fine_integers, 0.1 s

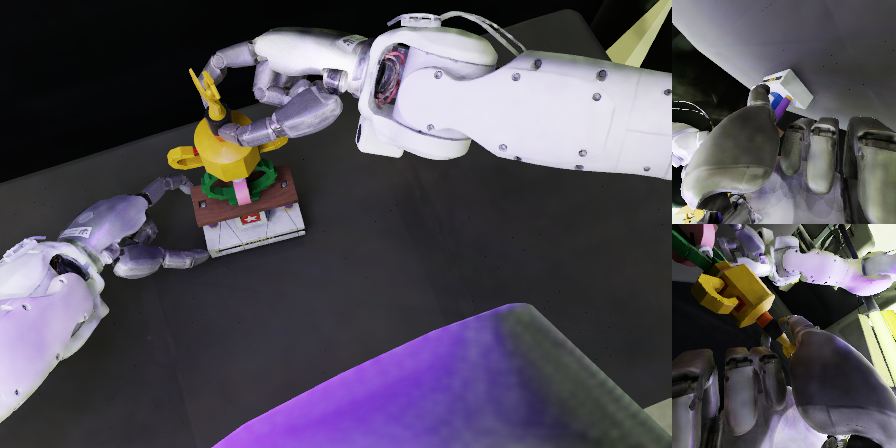R 528 16 275, -7 91 -41, -100 -7 0, 22, tips -29 -81 199, -24 -108 196, -14 -76 99, 6 -79 90, 22 -88 79. L 534 100 49, -6 -64 -77, 100 -10 1, 83, tips -57 51 198, -55 148 199, -18 73 100, 1 74 93, 22 80 85. Camera 187 29 789, 35 -14 -93, -37 -93 0
52778,1576,27491,-15766,14667,10271,2162,-2922,-8059,19854,-2404,-10785,19572,-1361,-7635,9949,592,-7902,9019,2224,-8779,7922,53438,9983,4887,19180,17363,-6862,8260,-5680,5129,19784,-5498,14795,19851,-1825,7330,9994,100,7418,9303,2157,8033,8534

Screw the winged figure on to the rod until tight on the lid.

52864,1573,27267,-15734,14627,10244,0,-2924,-8058,19856,-2400,-10775,19567,-1361,-7635,9948,592,-7902,9019,2223,-8780,7922,53421,9964,4883,19177,17358,-6868,8527,-5667,5169,19791,-5473,14740,19861,-1826,7331,9994,107,7407,9315,2157,8033,8534
